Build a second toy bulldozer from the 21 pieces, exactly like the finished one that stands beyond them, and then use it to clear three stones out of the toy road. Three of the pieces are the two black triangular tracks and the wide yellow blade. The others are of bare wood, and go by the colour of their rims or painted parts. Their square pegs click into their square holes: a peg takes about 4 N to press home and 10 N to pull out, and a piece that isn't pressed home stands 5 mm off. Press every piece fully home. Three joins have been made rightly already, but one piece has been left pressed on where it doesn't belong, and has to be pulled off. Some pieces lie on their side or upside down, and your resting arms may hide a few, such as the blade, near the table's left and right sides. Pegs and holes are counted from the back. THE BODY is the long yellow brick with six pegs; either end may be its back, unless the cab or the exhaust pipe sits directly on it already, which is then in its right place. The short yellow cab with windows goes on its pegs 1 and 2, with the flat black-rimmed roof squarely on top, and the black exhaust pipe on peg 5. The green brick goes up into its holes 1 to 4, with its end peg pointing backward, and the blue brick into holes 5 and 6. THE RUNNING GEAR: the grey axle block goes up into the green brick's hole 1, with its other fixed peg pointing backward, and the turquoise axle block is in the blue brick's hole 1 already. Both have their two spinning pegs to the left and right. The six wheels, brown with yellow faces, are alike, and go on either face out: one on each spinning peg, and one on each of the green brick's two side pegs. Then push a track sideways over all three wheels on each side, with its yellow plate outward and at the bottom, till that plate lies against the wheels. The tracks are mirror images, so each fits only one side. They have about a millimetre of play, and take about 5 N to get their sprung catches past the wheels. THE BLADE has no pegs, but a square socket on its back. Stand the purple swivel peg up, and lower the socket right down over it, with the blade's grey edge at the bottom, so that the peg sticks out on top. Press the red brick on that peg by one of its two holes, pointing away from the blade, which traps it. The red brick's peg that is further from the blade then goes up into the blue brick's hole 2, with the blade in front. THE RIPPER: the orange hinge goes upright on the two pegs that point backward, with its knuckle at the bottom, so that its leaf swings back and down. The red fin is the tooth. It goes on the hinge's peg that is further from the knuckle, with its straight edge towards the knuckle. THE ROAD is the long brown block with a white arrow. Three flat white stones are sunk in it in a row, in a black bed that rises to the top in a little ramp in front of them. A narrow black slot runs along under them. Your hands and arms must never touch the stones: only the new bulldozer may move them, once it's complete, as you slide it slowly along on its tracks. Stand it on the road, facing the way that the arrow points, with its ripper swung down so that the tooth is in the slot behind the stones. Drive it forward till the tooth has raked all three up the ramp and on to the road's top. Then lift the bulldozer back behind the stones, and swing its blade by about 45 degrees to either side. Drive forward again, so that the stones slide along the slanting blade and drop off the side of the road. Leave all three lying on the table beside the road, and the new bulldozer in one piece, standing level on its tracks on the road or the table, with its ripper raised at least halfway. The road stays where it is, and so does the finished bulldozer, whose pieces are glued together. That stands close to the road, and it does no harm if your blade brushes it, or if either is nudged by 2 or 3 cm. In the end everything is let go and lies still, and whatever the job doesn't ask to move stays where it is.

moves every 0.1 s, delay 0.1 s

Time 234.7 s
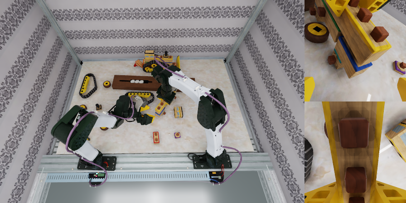C560 R516687358499600499582500443031 L497692344589539522538460417092

R501503498
R501504498
R501503498
R501504498
R501503498
R501503498
R501503498
R501503498
R501503498
R501503499
R500502499
R500502499
R500502499
R500502499
R500502499
R500502499
R500502499
R500502499
R500502499
R500502500
hold
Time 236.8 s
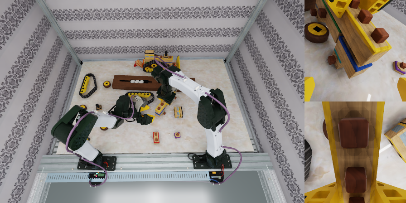C560 R517687358499600498582500443031 L497692344589539522538460417092

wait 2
R500502500
R500502500
R500503500
R500502500
hold
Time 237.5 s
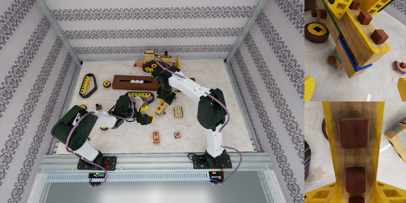C560 R517688358500600498582499443031 L497692344589539522538460417092

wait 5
R502508500499500499490
R503514500499500497490
R504516500499500497490
R506518500499500495490
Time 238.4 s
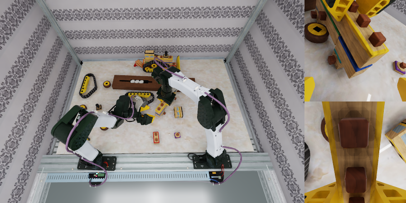C560 R517689357499600498582500443031 L497692344589539522538460417092

R507520500498500494490
R508522500497500493490
R509524500497500492490
R510527499497500491490
R511530499497500491490
R512530499496500490490
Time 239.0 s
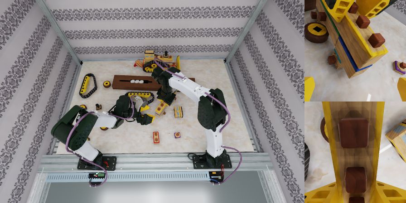C560 R517689357499600499582500443031 L497692344589539522538460417092

R512528499496500490490
R511527499496500490490
R511527499496500491490
R511527499496500491490
R511527499496500491490
R511527499496500490490
R511527499496500491490
R511526499496500491490
R511527499496500491490
R511527499496500491490
R511527499496500491490
R511527499496500490490
R511527499496500491490 L502491497500499502500
R511527499496500491490 L503482493500498503500
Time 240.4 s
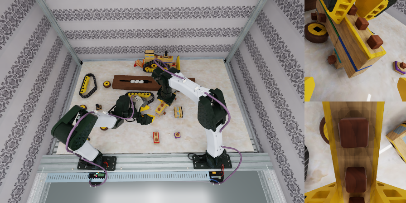C560 R517690357499600499582500443031 L497692344589539523539460417092

R511526499496500491490 L503471486498497505500
R511527499496500490490 L503469479496496507500
R511527499496500491490 L500483480493496508500
R511527499496500491490 L494491477490495510500
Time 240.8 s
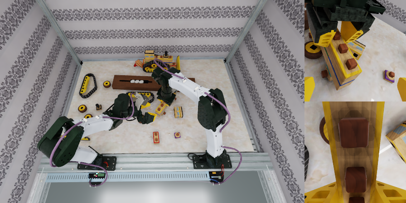C560 R517690357499600499582500443031 L500675340589536527539466414092

R511526499496500491490 L489497474489494511500
R511527499496499491490 L488497473489494511500
R509521499497500493490 L486492471491494511500
R507515499498500495490 L483493470492493512500
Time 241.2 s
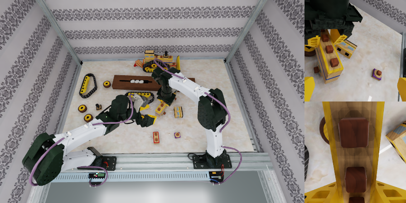C560 R517690357499600499582500443031 L498668333586541529544465417092

R505512499498500496490 L481498469492492512500
R503506500499500498490 L481509468493489515500
R501501500500500500490 L482521470493486517500
L484530474495483519500
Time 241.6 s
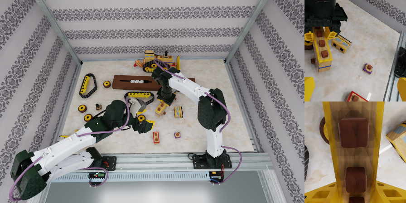C560 R517690357499600499582500443031 L495663321582547533551468420092

L482534480498480519500
R501494500 L478534487502478518500
R501487500 L473533491506477517500
R499473499500499500490 L469530494509476515500
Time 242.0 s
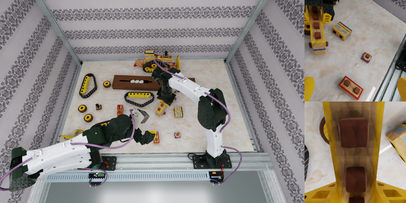C560 R517690357499600499582500443031 L495666313574553541561474425092

R497460498501497500490 L467525495512477513500
R490453492504491502490 L474524498514477510500
R485455482505485502490 L480524501516478508500
R490468480503487500490 L484522506513481507500
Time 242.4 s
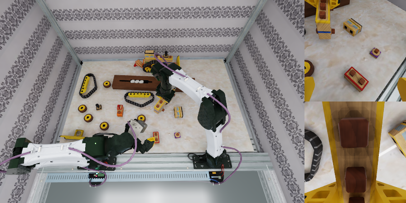C560 R513680357497600503584504447031 L491670306563551558573487433092

R490472479503484500490 L496527508511484504500
R491476480504483500490 L508532507510487502500
R493479484504485500490 L510530504508491501500
R491481479503482500490 L511531501508492499500
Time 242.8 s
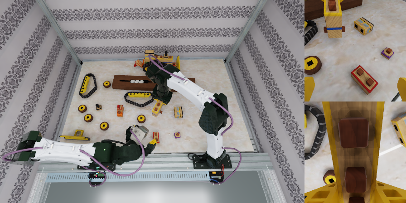C560 R509675351495600506591507459031 L493679306554550568580497439092

R491485475503479498490 L511532499508492496500
R496489480502483498490 L508526499507494496500
R496492476501481497490 L503530498507494497500
R496493474501480496490 L501529497508493495500
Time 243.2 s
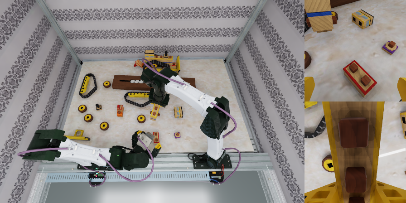C560 R505672345494600507596508473031 L497687305553546572581499441092

R496500469500477494490 L498535495509493496500
R496505465499476493490 L492536496509494497500
R501504476499482494490 L490520500507494495500
R502508485498487496490 L490510502506494495500
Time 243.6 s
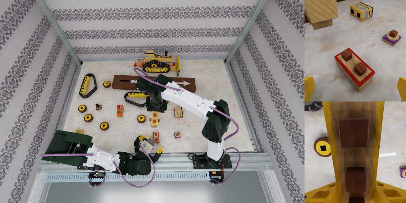C560 R503674335498600505600503493031 L499698302552541575582501443092

R503510491498491497490 L490506503505495496500
R501512491498492498490 L487512503505495499500
R498510493499492499490 L484515503505496502500
R494508495499493501490 L485513503504496503500
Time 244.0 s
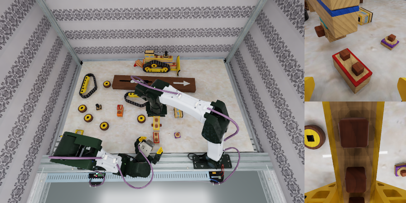C560 R504679331503600502600497500031 L500698301553535578583496445092

R493507498500494502490 L486510503504497504500
R494507499499496502490 L486509504503497505500
R494508498499496502490 L486510504504498506500
R494508498498496502490 L486511504504498506500
